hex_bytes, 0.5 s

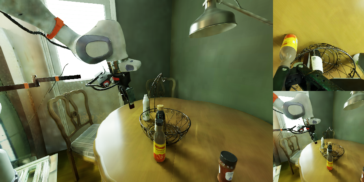R -49 204 498, 12 98 17, -44 -10 89, 87. Camera 469, -1 27 96, 100 5 0

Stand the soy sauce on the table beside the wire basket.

5577828AC83D65975801B
